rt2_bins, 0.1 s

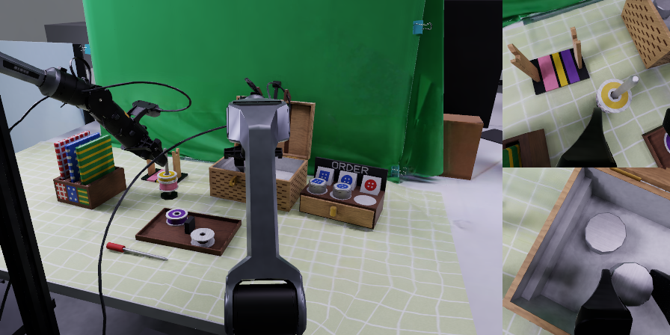R 544 -89 68, 45 17 -88, 36 -93 0, 42. L 419 127 123, 56 -24 -79, -37 -93 1, 63. Camera -370 -413 490, 87 31 -39, 34 -94 0

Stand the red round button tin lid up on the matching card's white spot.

0 128 128 128 128 128 128 255 117 125 127 124 117 126 107
